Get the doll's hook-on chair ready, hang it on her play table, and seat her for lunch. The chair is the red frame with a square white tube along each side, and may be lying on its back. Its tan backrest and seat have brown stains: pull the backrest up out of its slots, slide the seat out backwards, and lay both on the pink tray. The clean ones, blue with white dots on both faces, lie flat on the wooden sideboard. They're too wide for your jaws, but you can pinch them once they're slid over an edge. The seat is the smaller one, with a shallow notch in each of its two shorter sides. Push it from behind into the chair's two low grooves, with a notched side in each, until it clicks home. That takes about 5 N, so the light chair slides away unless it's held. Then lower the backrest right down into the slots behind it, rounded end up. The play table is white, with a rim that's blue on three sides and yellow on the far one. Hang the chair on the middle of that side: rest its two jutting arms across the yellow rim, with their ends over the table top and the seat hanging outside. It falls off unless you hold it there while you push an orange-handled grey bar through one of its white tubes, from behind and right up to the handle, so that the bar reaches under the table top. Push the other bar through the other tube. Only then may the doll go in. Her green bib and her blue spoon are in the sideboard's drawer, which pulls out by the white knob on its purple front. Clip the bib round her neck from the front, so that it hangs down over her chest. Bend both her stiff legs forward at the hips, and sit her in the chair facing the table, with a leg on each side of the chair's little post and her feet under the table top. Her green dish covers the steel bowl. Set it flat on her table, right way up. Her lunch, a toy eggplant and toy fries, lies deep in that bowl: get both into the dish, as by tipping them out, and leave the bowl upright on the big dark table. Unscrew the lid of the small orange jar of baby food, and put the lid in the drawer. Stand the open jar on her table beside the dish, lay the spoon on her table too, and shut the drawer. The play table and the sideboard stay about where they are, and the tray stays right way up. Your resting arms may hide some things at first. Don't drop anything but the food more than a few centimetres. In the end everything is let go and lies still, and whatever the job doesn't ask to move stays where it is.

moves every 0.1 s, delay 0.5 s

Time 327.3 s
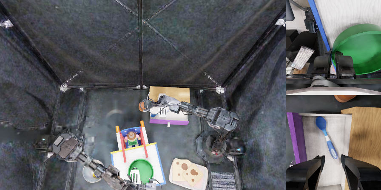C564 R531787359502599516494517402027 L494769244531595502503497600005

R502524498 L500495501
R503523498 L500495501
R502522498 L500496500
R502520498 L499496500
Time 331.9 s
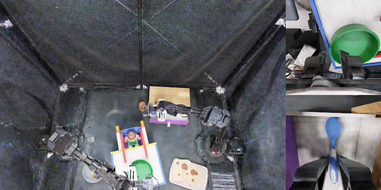C564 R531806359502599516495516402009 L490762246531595498502501600029

R503503497 L449538505499478512500
R503503497 L452551505500479512500
R502503497 L457558504501481511500
R503503497 L460558502502483509500
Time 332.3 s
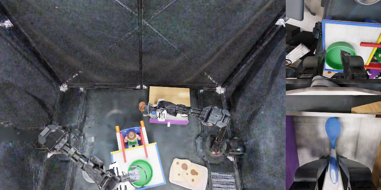C564 R531806359502599516495516402009 L470747249520598499470508595033

R503503497 L466552502502486508500
R502503497 L471545501502488508500
R502503497 L478536501502491507500
R503503497 L482529501502493505500
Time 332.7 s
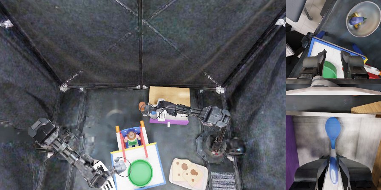C564 R531806359502599516495516402009 L453758252508600500443505582033

R502503497 L486523500502495504500
R503503497 L488519500502496504500
R503503497 L492514500502498504500
R503503497 L495511499502499503500
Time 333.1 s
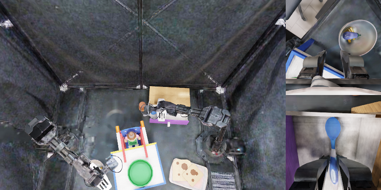C564 R531806359502599516495516402009 L442773254501600501429500571033

R502503497 L495509499502499503500
R502503497 L496508499502499503500
R503503497 L496508499502500503500
R502503497 L496508499502500503500
